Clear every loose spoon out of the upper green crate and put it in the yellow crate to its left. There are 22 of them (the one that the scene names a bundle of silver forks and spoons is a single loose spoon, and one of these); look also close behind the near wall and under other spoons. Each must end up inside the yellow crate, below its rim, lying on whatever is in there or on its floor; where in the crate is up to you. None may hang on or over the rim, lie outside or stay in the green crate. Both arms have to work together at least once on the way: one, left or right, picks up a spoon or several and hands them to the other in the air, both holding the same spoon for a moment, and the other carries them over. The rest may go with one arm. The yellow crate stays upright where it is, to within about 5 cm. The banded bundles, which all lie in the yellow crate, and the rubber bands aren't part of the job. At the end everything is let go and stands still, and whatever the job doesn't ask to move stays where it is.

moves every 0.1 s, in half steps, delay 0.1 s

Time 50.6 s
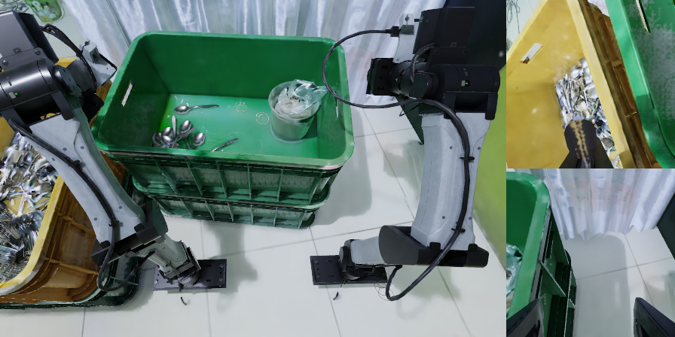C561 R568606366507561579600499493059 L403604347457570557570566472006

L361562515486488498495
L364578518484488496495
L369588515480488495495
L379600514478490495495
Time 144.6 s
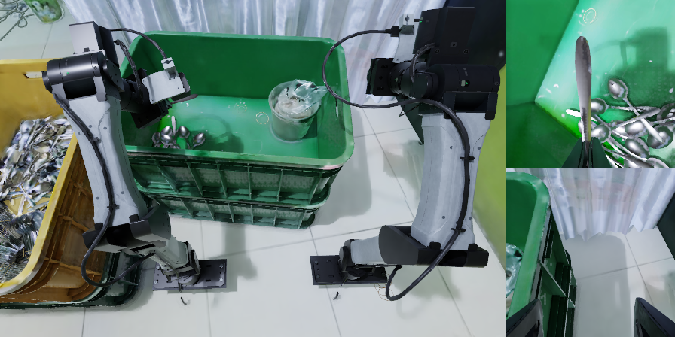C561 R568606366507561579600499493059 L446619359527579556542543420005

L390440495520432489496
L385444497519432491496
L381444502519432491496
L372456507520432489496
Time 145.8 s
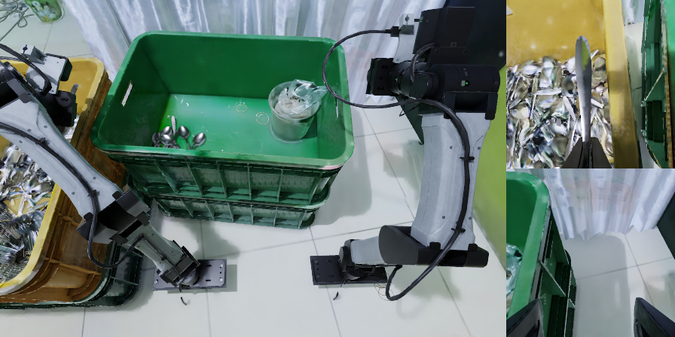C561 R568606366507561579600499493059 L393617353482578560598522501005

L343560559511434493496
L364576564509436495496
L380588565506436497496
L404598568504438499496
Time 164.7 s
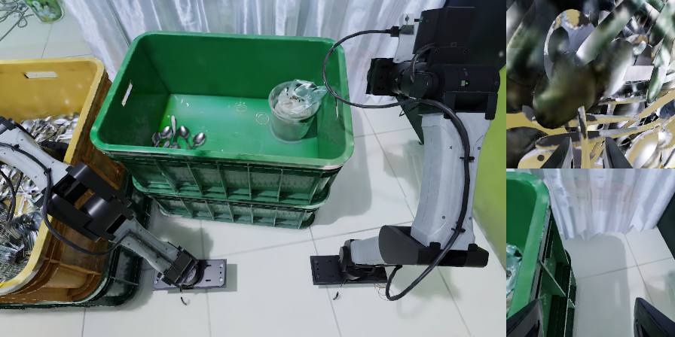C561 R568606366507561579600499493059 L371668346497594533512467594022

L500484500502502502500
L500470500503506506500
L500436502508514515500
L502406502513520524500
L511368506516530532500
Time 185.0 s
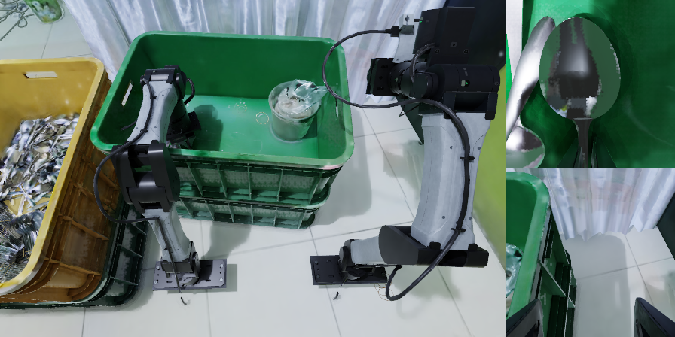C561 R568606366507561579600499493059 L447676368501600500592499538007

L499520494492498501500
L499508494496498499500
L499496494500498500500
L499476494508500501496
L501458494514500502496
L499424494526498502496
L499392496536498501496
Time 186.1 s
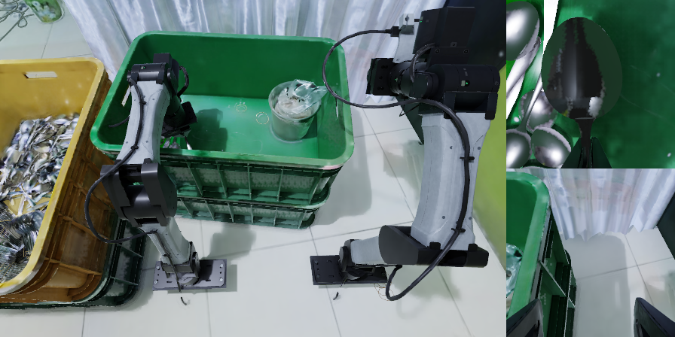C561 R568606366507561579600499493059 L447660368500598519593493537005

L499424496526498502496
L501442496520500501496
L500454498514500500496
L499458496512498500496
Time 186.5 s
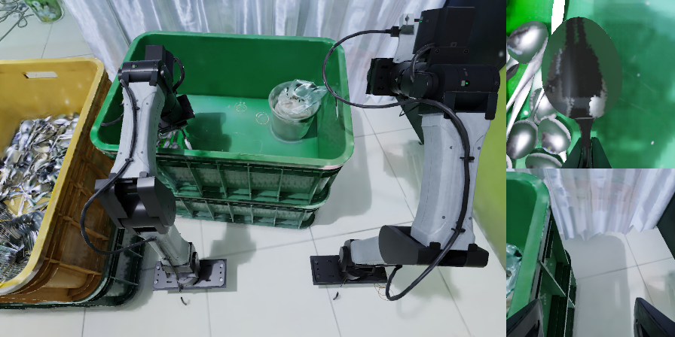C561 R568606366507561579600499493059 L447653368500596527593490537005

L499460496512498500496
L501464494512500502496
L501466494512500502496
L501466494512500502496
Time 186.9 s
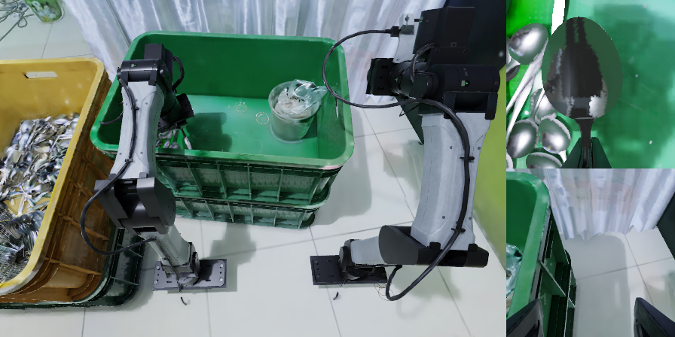C561 R568606366507561579600499493059 L447652368500596528593490536005

L499468496510498501496
L498476498508498501496
L498488500
hold
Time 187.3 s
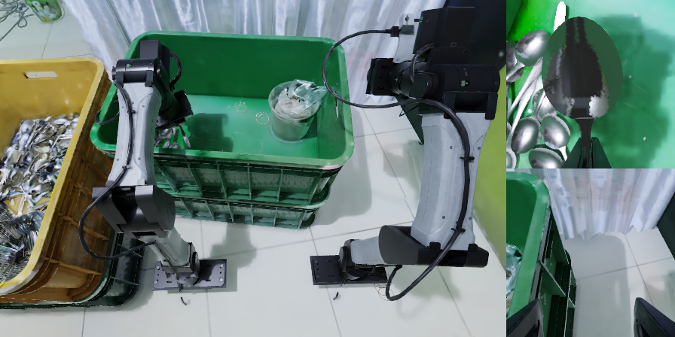C561 R568606366507561579600499493059 L447648368499594533593488536005

L498504500
L498504500
L498504500
L498504500
L498504500
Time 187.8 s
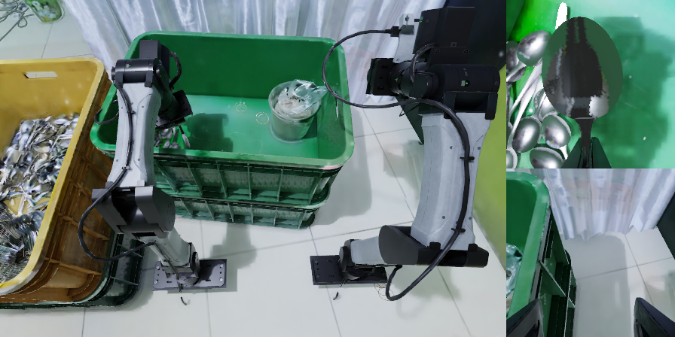C561 R568606366507561579600499493059 L447648368499594533592488536005

L500504500
L500504500
L500504500
L500504500
L500504500
L500504500
hold
L500504500
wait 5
L496488499504498501496
L490474499508496501496
L475444491518490502496
L462412485528484504496
L435374473541478508496
L419350461549474509496
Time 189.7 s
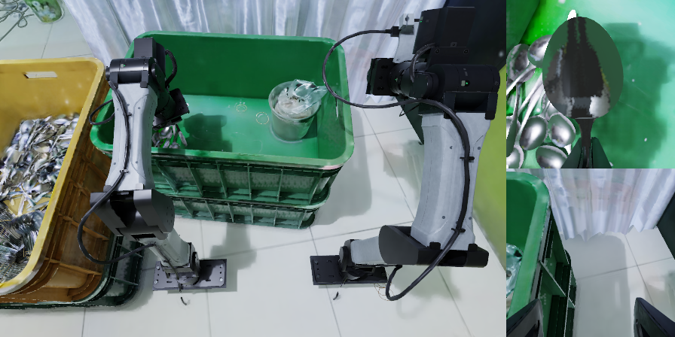C561 R568606366507561579600499493059 L444643367497593538591487540005

L408346451551472511496
L404352449549472513496
L402364448545472514496
L402370450542474516496
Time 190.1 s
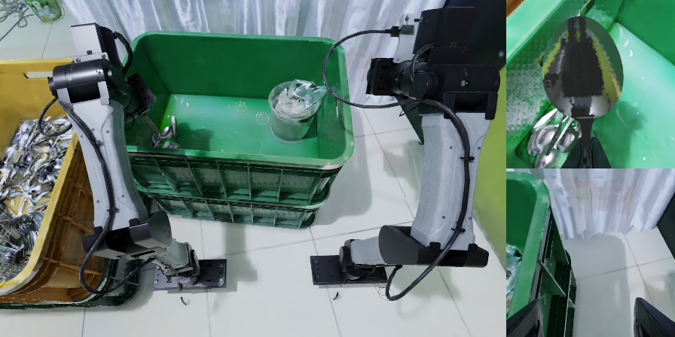C561 R568606366507561579600499493059 L428621360483579558583480551005

L400378450540476516496
L398382450540476518496
L385406456532476516496
L373432469526476514496
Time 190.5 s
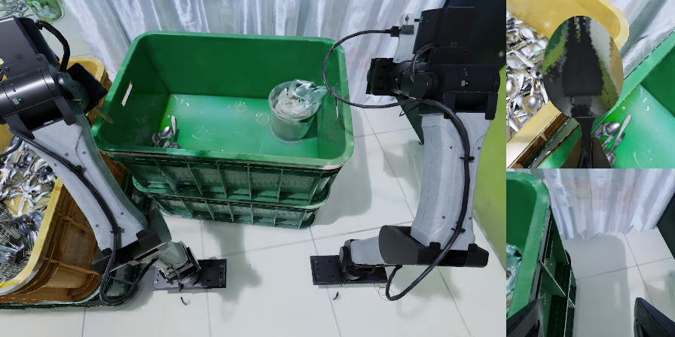C561 R568606366507561579600499493059 L409602350463564568573474563005

L363478483513480508496
L359508495506482503496
L378548508495488493496
L395576514488492486496
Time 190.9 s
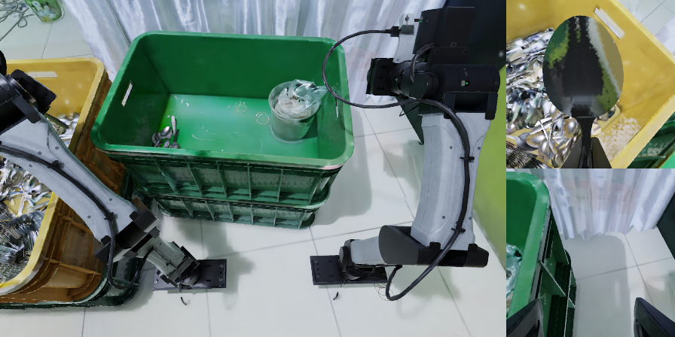C561 R568606366507561579600499493059 L386602344452563561559473576005

L423604518481494479496
L439624518475494474496
L451636518471494474496
L456640514469492474496
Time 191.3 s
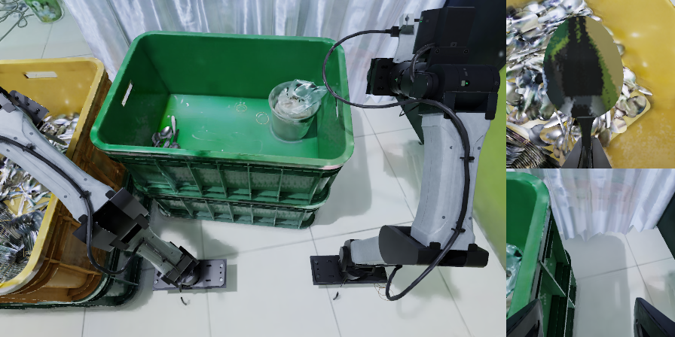C561 R568606366507561579600499493059 L375622345461579548551475582005

L468642512469490474496
L480642513467490473496
L488632511471490478496
L496620514472492480496
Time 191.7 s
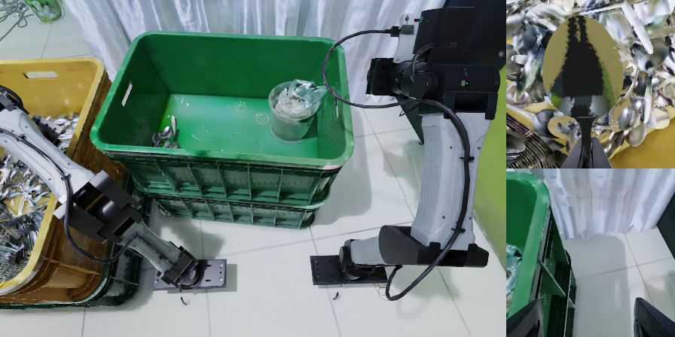C561 R568606366507561579600499493059 L372647345476593529543484589005

L497598510478492485496
L493582509483492490496
L491560507487494494496
L493544505491494495496
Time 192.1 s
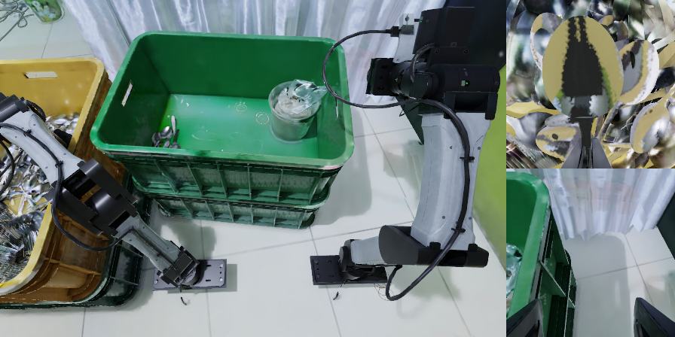C561 R568606366507561579600499493059 L373664345486598515539492592005

L493524507
L495514505
L495508505
L497508506
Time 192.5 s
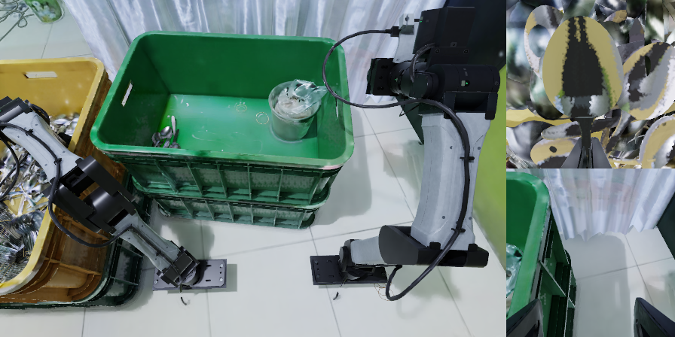C561 R568606366507561579600499493059 L373667345487598512537494593005

L497508506
L497508506
L497508504
L497506504
hold
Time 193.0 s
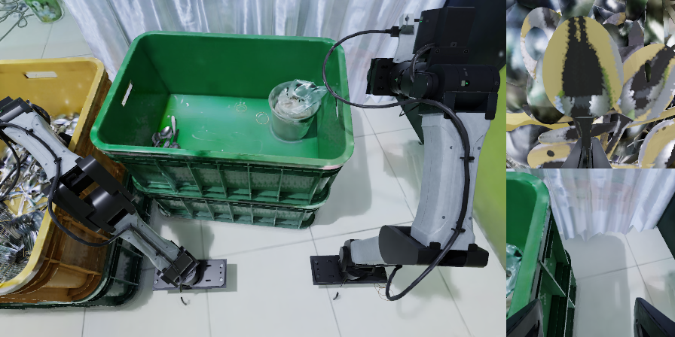C561 R568606366507561579600499493059 L372668346487598512537494593005

hold
hold
hold
L500500500500500502518
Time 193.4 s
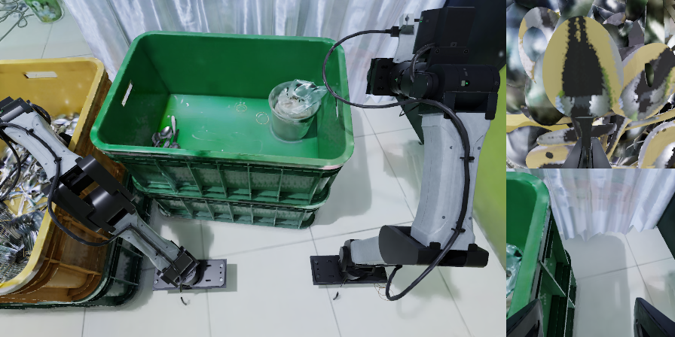C561 R568606366507561579600499493059 L373668346487598512537494593005

L500498500500500502518
L500500500500502500514
hold
hold
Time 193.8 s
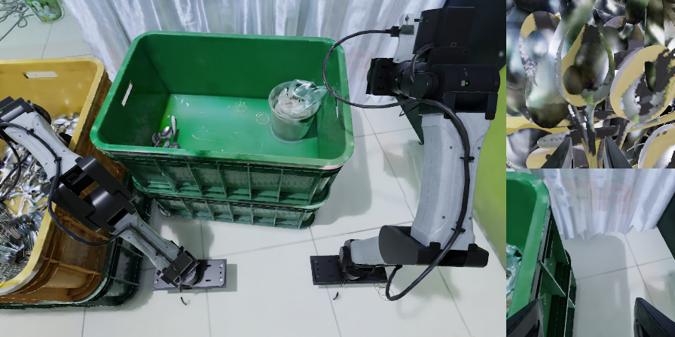C561 R568606366507561579600499493059 L372668346486598511537494593021

hold
L502484498504504503500
L500470500505506505500
L498436500511512512500
L496400501518518519500
L490358501525526528500
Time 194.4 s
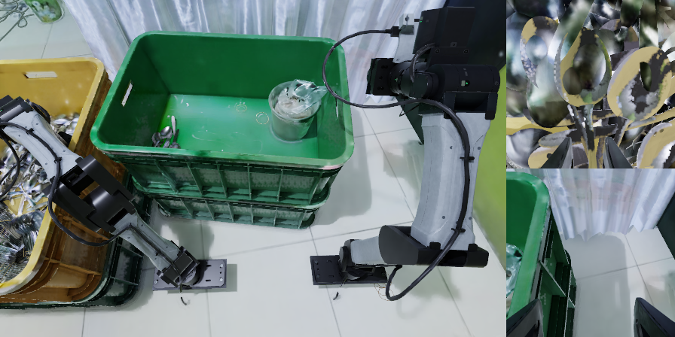C561 R568606366507561579600499493059 L371666347485598513539494592021

L491330493528530534500
L504314486529536540500
L521312481526540544500
L562330486521544541500
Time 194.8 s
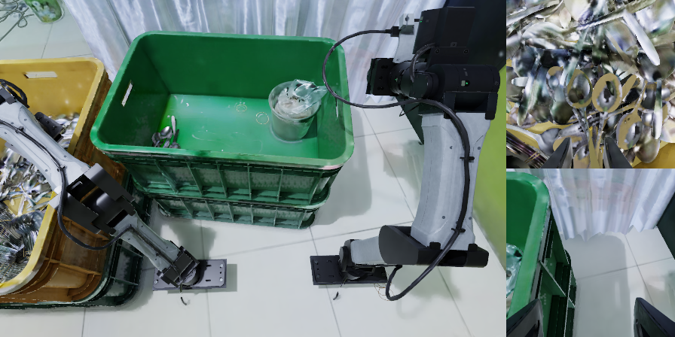C561 R568606366507561579600499493059 L368644348470591528553491585021

L594346493515546540500
L627374499507550537500
L646390510505552537500
L652414509499552536500
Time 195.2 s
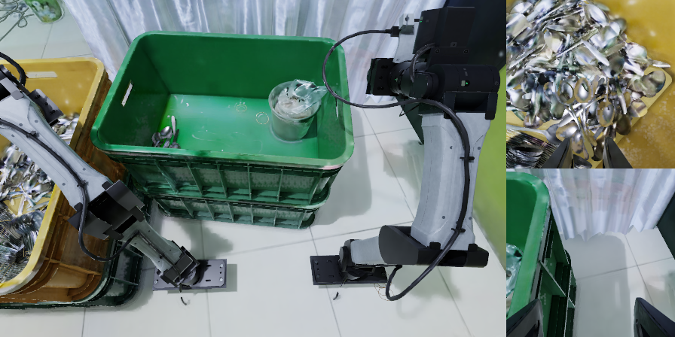C561 R568606366507561579600499493059 L381622349462582543572497569021

L650434508495548536500
L646468512488550533500
L637490517482550532500
L612528523474546529500
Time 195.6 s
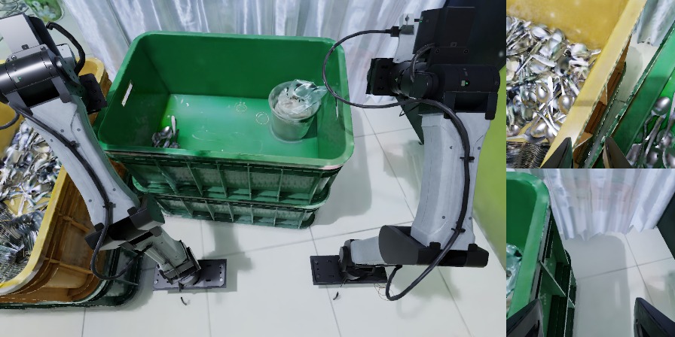C561 R568606366507561579600499493059 L409613354465577554590511543021

L589552530470542528500
L555584538464538527496
L534598549464536527500
L517608553464534525500
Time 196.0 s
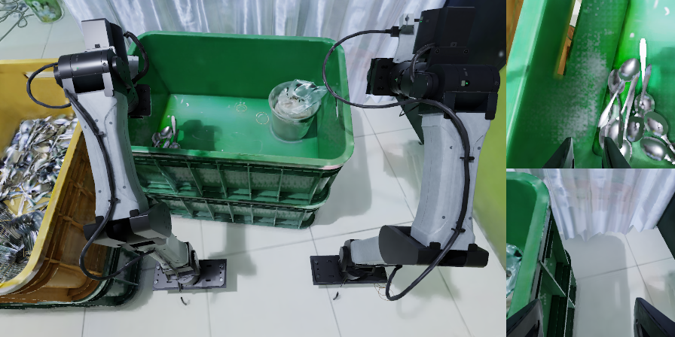C561 R568606366507561579600499493059 L426626359470585544595526514019

L510614558465532523500
L505610555469530522500
L502602547471528518500
L499580534480524515500
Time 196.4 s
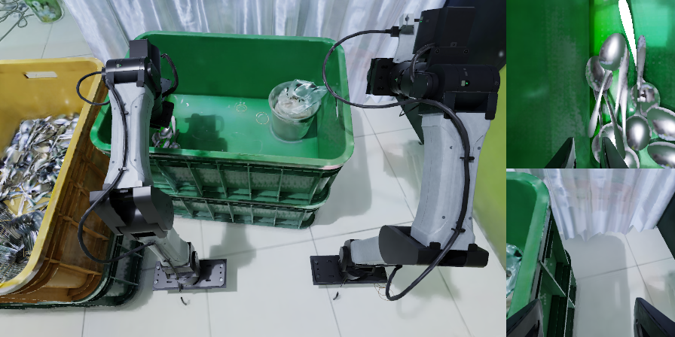C561 R568606366507561579600499493059 L429647365469591527593535490018

L497562526484520514500
L496542518490516511500
L496530514493512509500
L497514510497508508500
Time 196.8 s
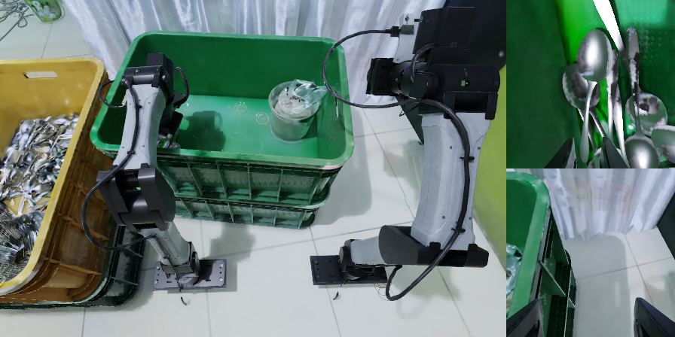C561 R568606366507561579600499493059 L429659368466592519590537477018

L497504508499506506500
L497498506
L495498503
L497498504
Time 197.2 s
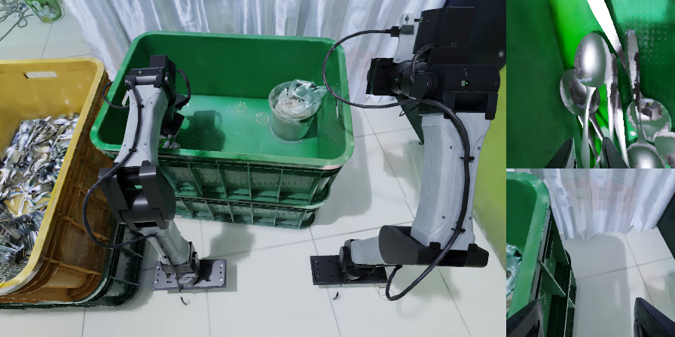C561 R568606366507561579600499493059 L429660369465592519589539474018

L498498502
hold
hold
hold
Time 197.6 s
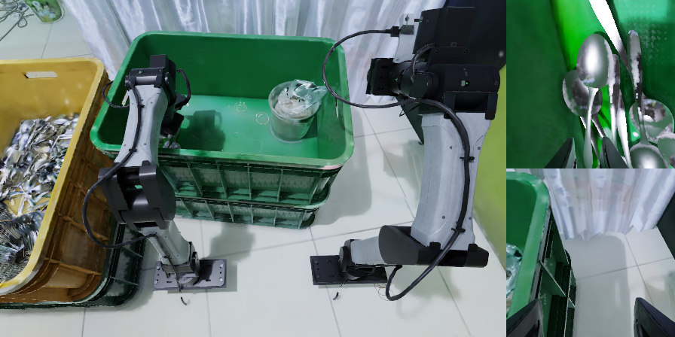C561 R568606366507561579600499493059 L428660369465592519588540474018

hold
L494516503494500499500
L487534504488500498500
L481552507482498500500
L477562509478498499500
L475556505480498499500
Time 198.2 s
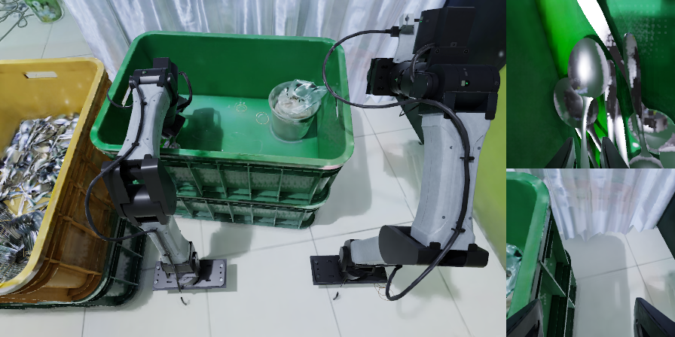C561 R568606366507561579600499493059 L428667370465593512587537469018

L476546501484498498500
L480530499488498498500
L482524498490498499500
L486522496490498499500
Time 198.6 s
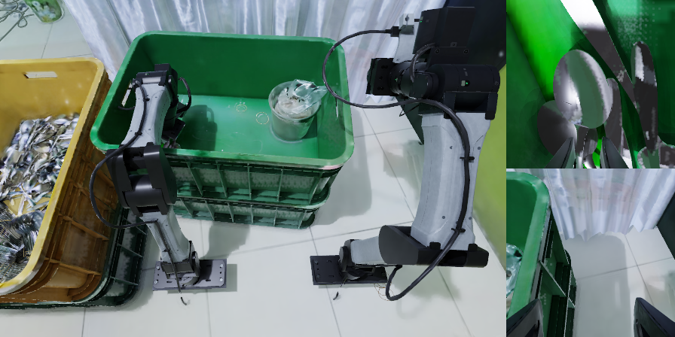C561 R568606366507561579600499493059 L425673371465593506588535467018

L488516496492498499500
L490510497494496499500
L490508497
L490508497496496499482
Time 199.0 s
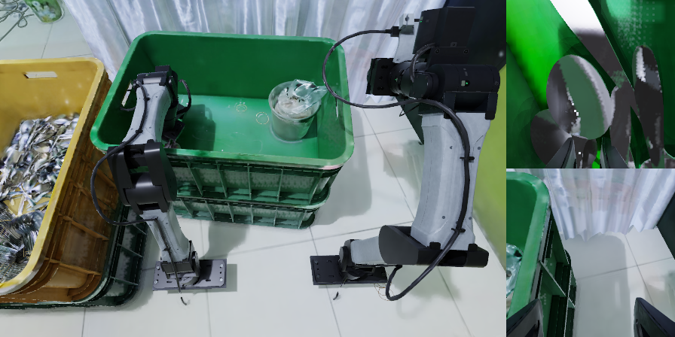C561 R568606366507561579600499493059 L425674371465593504587535466018

L490508497496496499482
L495506495496496497494
L497504495
L499494496501496496500
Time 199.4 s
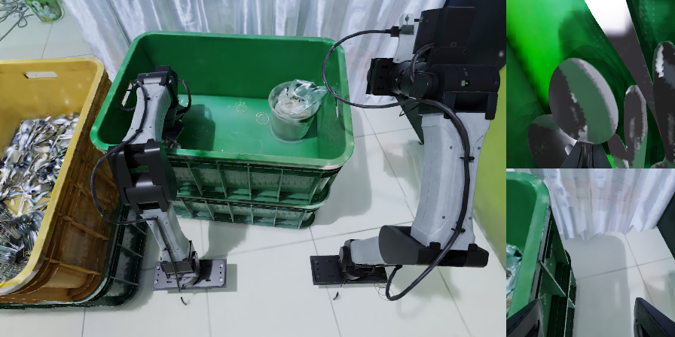C561 R568606366507561579600499493059 L424675371464593504587535466005

L501486494505498497500
L505466495512498500496
L511448493518498500496
L519418494528498500496
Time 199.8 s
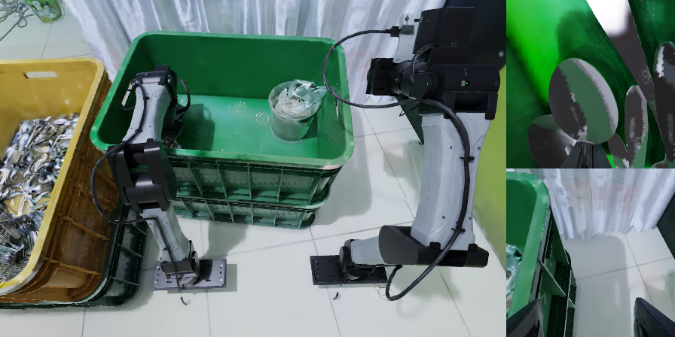C561 R568606366507561579600499493059 L424674371465593504588534466005

L525388493540498501496
L529370496546500500496
L529364498548500500496
L524382501542502500496
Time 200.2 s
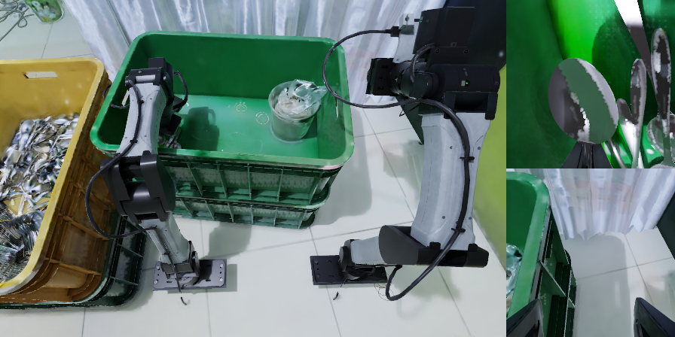C561 R568606366507561579600499493059 L426661371464591519588540474005

L520402501536502501496
L516428498526502500496
L516442498520502499496
L514452500518502500496
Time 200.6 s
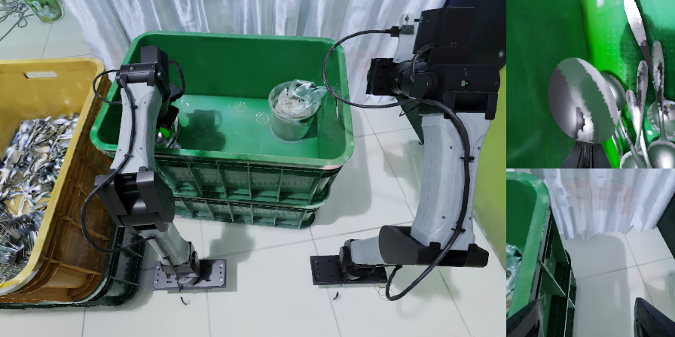C561 R568606366507561579600499493059 L427653371463589527588543477005

L514458498516502500496
L514462498516502500496
L514460498516502500496
L514462498516502500496
L512462498514502500496
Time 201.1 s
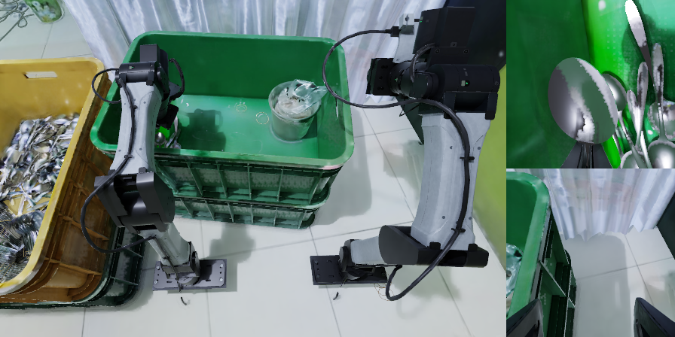C561 R568606366507561579600499493059 L427652371464589528588543478005

L510466499514500500496
L506478501510500499496
L501490504
L501498506
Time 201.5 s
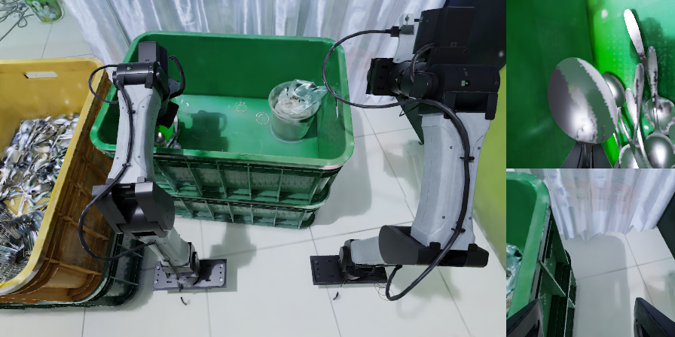C561 R568606366507561579600499493059 L428647370464587533587544480005

L499500506
L499500506
L499500506
L499502504
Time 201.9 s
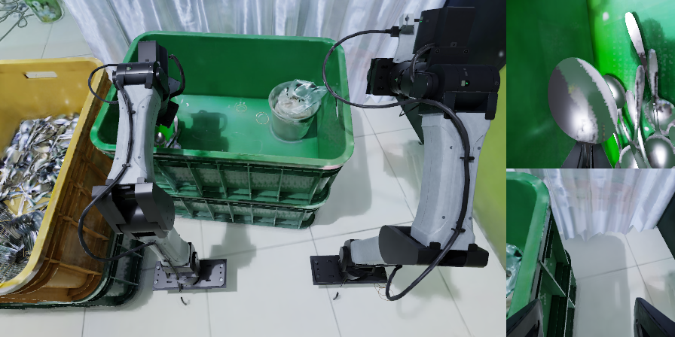C561 R568606366507561579600499493059 L428647370464587534587544480005

hold
L500506502
L500506500
L500506500
L500506500
L500506500
L500504500
L500506500
L500504500
L500504500
hold
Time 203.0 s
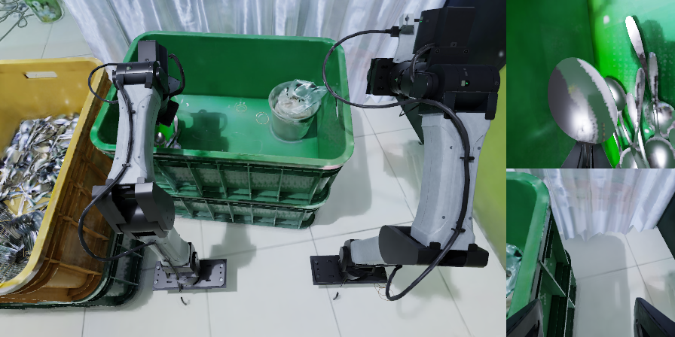C561 R568606366507561579600499493059 L428647371464587534588544480005

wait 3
L501486496504498501496
L499472496508496499496
L497438490520492499496
L496404483531486498496
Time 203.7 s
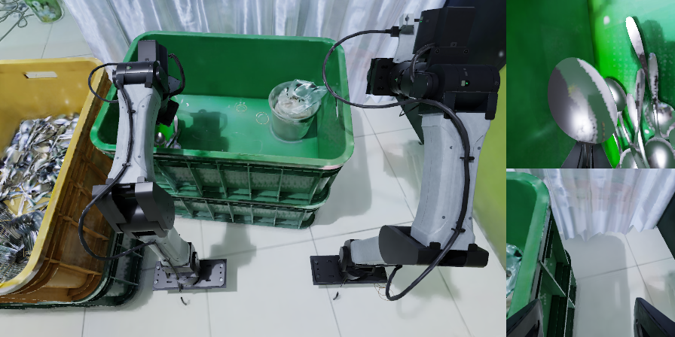C561 R568606366507561579600499493059 L428646371464586535588544481005

L492368469543482496496
L486338454553476495496
L478326440557474496496
L468326435557470496496
